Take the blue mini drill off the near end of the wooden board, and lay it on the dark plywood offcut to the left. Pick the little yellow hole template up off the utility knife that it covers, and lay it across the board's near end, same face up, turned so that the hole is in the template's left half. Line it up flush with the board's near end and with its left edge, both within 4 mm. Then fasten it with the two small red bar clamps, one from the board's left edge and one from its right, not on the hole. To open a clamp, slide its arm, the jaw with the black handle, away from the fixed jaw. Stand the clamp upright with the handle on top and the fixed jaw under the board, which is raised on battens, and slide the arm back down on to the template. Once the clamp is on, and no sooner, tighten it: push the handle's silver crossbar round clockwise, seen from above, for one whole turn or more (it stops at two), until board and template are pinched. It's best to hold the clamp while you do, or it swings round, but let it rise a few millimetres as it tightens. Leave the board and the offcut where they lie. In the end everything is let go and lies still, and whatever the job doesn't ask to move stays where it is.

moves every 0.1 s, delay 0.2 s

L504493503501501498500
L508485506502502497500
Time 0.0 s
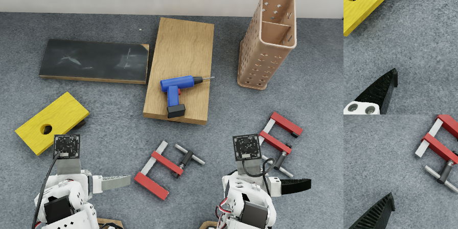C565 R547629280522582553596472504111 L463634279482587546598515510111

L516472512502504493485
L523463516501506491485
L526470520501508491478
L528482522501508492486
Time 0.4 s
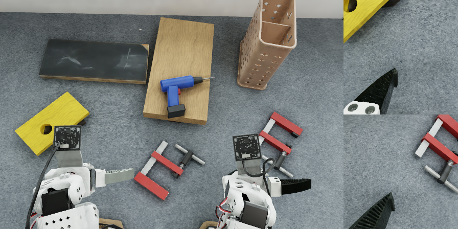C565 R547629280522582553596472504111 L466629281488588545599509508107

L527488521500507493492
L528491521500505493486
L530495522499504493488
L531498522498504493492
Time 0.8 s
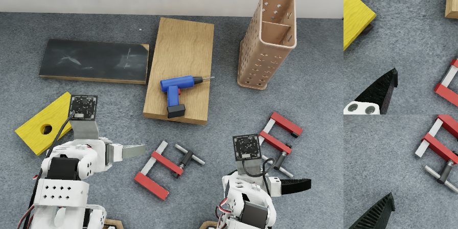C565 R547629280522582553596472504111 L478620290504588547600497498083

L521499515499502496500
L521499515499500495488
L528498520498499494488
L532498522497500494491
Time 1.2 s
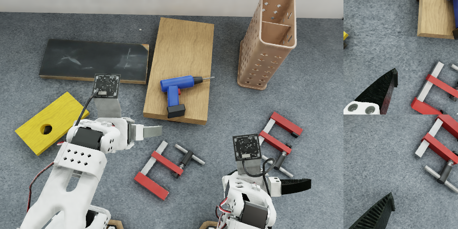C565 R547629280522582553596472504111 L487619298512588545599489495071

L522498514499500496500
L519499512499499496489
L521500513497497496489
L521500513497498496493
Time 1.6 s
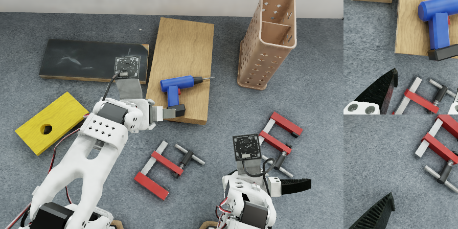C565 R547629280522582553596472504111 L495618304516589543599483497061

L517499510498498497500
L514501506498499498500
L512501504498499498500
L510501503
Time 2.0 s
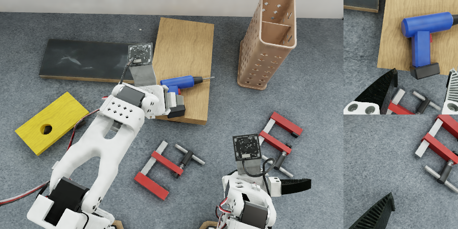C565 R547629280522582553596472504111 L502618310519589542597478502051

L510501503498499499500
L510501503
L509501503498499499500
L509501503
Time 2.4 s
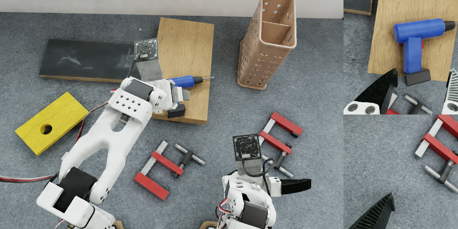C565 R547629280522582553596472504111 L505618312520589541597476504051

L507501501
L505501499
L504501499
L503502498
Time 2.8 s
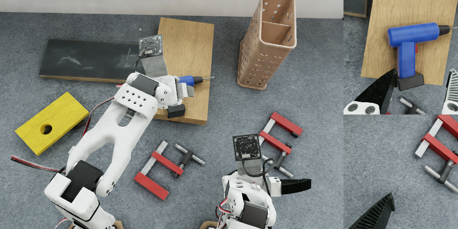C565 R547629280522582553596472504111 L507617314521589541597475505051

L503502498
L502501499
L501502499
hold
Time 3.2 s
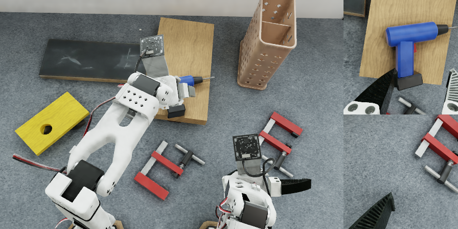C565 R547629280522582553596472504111 L507618314521589540597475505051

hold
L502503502501500499500
L503506503
L504510504
L504511505501500499500
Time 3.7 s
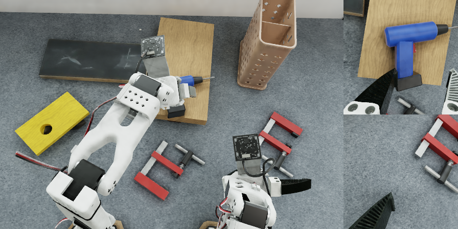C565 R547629280522582553596472504111 L508618314521589541597474505051

L503512505
L503512504
L503512505
L503516504499500500500
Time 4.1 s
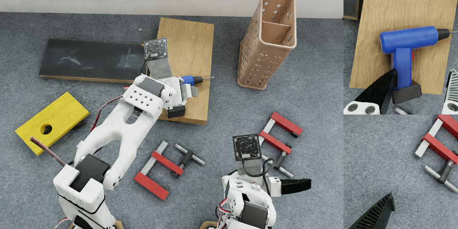C565 R547629280522582553596472504111 L510621316523587543596473505051

L501515501
L499515496495501503500
L499514495495501503460
L499514496495501503460
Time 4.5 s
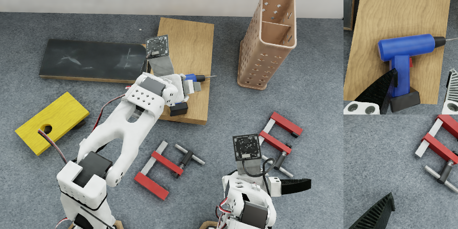C565 R547629280522582553596472504111 L511621319525584548595470503051

L499514496495501503461
L499514495495501503481
L499513495496500502495
L499512496496500502500
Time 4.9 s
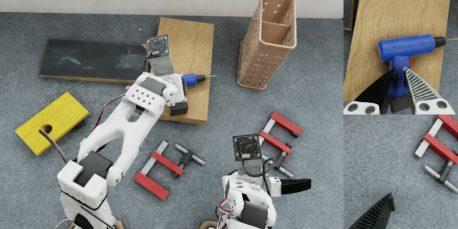C565 R547629280522582553596472504111 L511621319525584548595470503003

L498510496496500502500
L498509496496500502500
L498502497497500502500
L498495497
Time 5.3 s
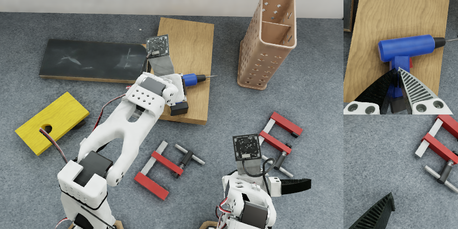C565 R547629280522582553596472504111 L511621320526584548595469503000

L498487497
L498480498
L500480502503500499500
L502481505506500497500
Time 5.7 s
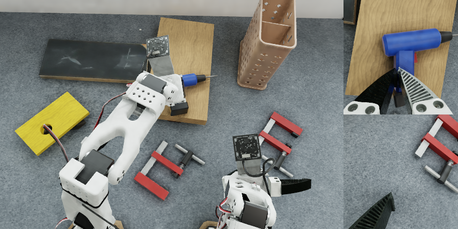C565 R547629280522582553596472504111 L510622317522589541596474506000

L502480506508499496500
L502480506508500496500
L502480506508500496500
L502480506508499496500
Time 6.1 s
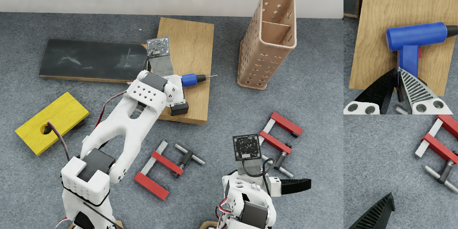C565 R547629280522582553596472504111 L509623316520590538597476507000

L502482505507499496500
L502486504506500497500
L501491503503500498500
L500494502
L500497501
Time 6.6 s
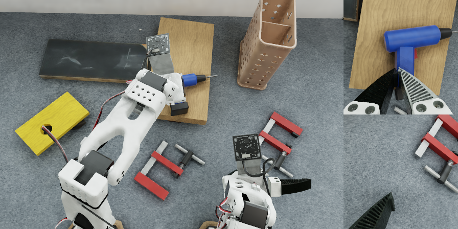C565 R547629280522582553596472504111 L510620317521589540596474506000

L500498501
hold
hold
hold
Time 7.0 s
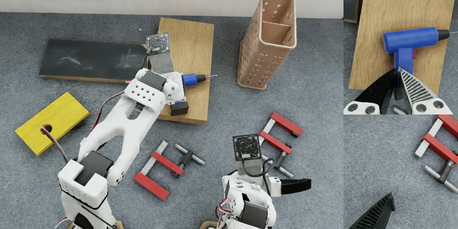C565 R547629280522582553596472504111 L510619317522588541596474505000

hold
L498502499499500501514
L497504499498501502508
L496505498497501503524
L495505498496501504518
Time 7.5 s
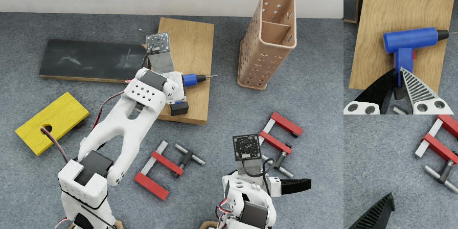C565 R547629280522582553596472504111 L510619317522589541596474505006

L496505498495501504531
L496508498495501504520
L498512500497501502512
L500517503
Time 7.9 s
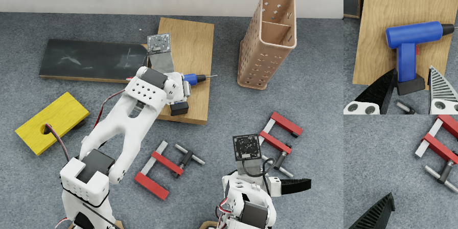C565 R547629280522582553596472504111 L509620316519591536597477505037

L501518504
L501517504
L503510501
L505504499499502501500
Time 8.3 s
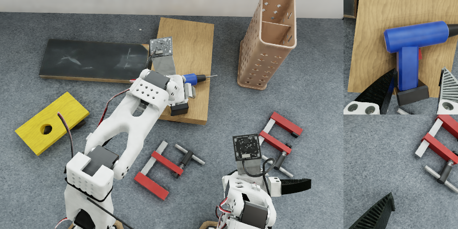C565 R547629280522582553596472504111 L510624317519591536597478505044

L503502499500502501460
L500503500499501501460
L500503499499501501469
L500503499499501501478
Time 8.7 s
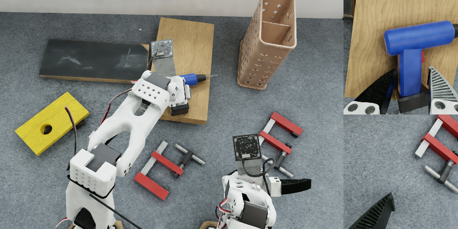C565 R547629280522582553596472504111 L510626317519592535598478505027

L500503499500500501478
L500503499499501501478
L500495500500500500490
L499489501
L499482500
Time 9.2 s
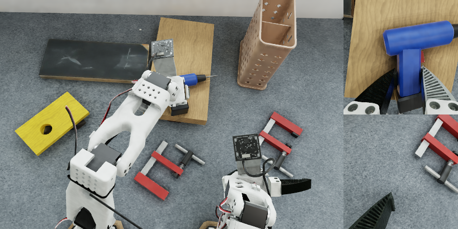C565 R547629280522582553596472504111 L510626317518592535598479504023

L499477502
L500481504504499498490
L501490503504500498490
L500494502
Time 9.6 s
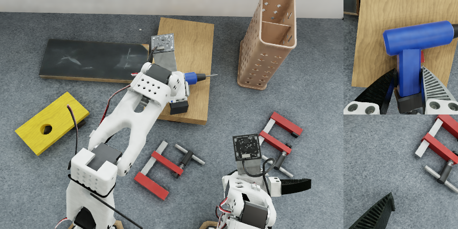C565 R547629280522582553596472504111 L510622316517593531598481505023

L500494502
L500493502503499498490
L500493503503499498490
L501496502
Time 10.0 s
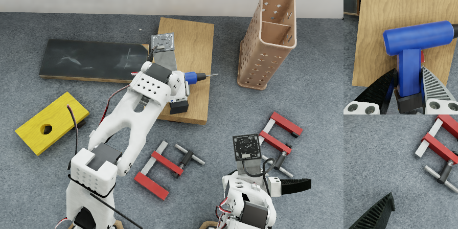C565 R547629280522582553596472504111 L509622316517594531598481505023

L501498501
L500498501
L500498501
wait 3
L494500505501498500490
L487501509501495499490
L478502515502490499490
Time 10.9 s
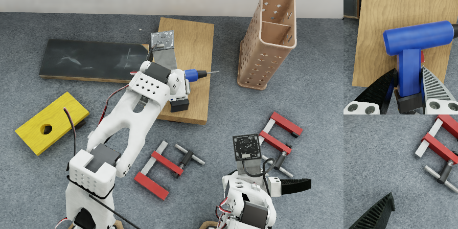C565 R547629280522582553596472504111 L510621317518593533598480504023

L471502519503487498490
L477503514502490499490
L478503514502491499490
L474501518503489499490
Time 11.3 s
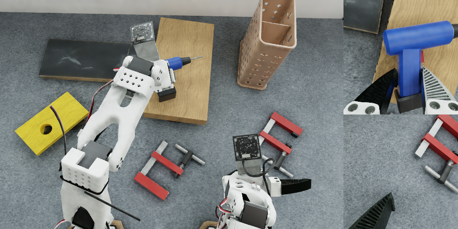C565 R547629280522582553596472504111 L502620323515590540596477516023

L473502518503489499490
L474505517503490499490
L472509519503489499490
L472509517502489499490
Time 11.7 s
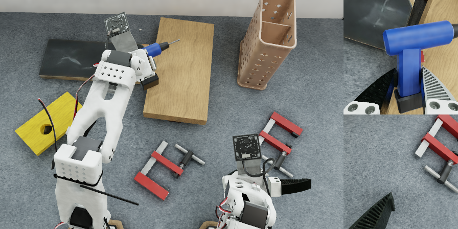C565 R547629280522582553596472504111 L492620330511587547593474527023

L474512515503491500490
L475515515504491500490
L475517513502491500490
L482514510501494500490
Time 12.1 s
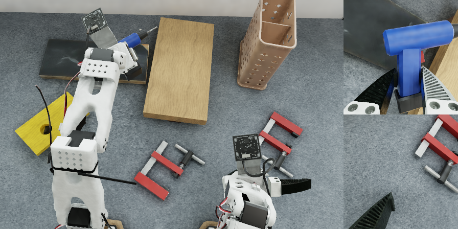C565 R547629280522582553596472504111 L482623337505584554588470537023

L487512508501495500490
L489512506501496500490
L490512505500497500490
L492510504500497500490
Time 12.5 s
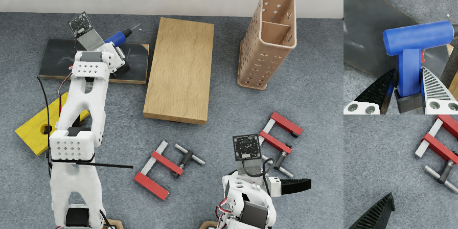C565 R547629280522582553596472504111 L475627341501582557585469543023

L493508503
L495509503
L497510502
L498511501
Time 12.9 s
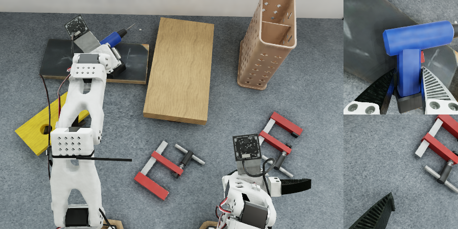C565 R547629280522582553596472504111 L473630342500581558584468545023

L498511501
L498507501
L498506498
L498506497
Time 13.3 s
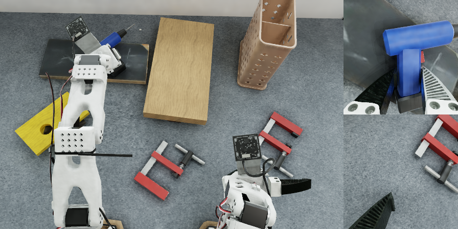C565 R547629280522582553596472504111 L473632344499580560583467545023

L498506497
L498505498
L498505498
L499504498
L499504498
L499503499
L499502499
L499502499
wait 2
L499502498
L499501499500499500514
L499501499
L500496498500500500516
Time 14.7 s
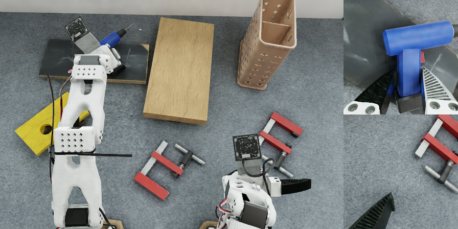C565 R547629280522582553596472504111 L473632344499580560583467545024

L501492496500500500507
L501479490
L501471484
L496475480498493496500
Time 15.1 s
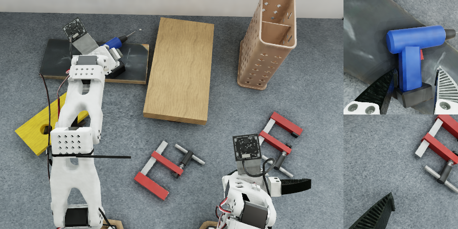C565 R547629280522582553596472504111 L472631342499581558583468546040

L492484477495487492500
L487493474492481489500
L485497472491476488500
L483499472491474487500
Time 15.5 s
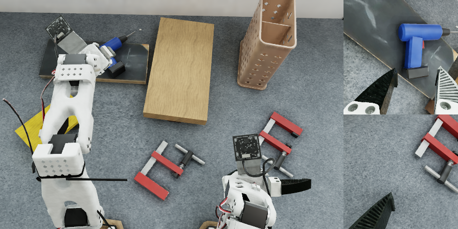C565 R547629280522582553596472504111 L469622334497584555573464558040

L484498472492473488500
L484499472492473489495
L484499472491472489495
L484499472492471489495
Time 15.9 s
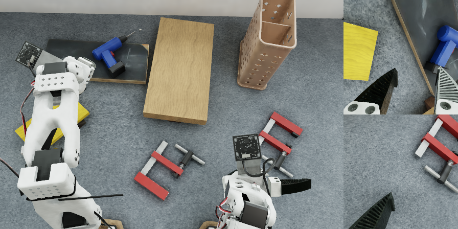C565 R547629280522582553596472504111 L463622324495590544543463582040

L484498472493470490500
L484498472492469490500
L484498472492468491500
L486502474493468492500
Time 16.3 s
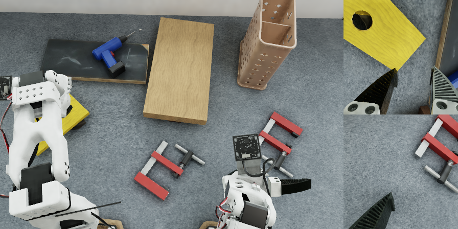C565 R547629280522582553596472504111 L456622311494596528492472596034

L487507476493468492500
L490515481492471493495
L491521485493473493495
L495519489494481495500
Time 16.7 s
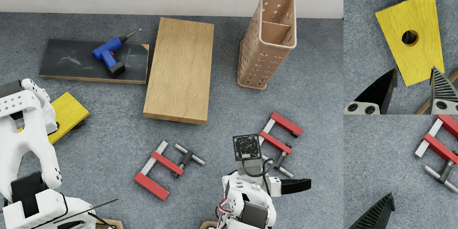C565 R547629280522582553596472504111 L450623301496599515447486583033

L498513493496488497500
L500506498499495499500
L500502499
hold
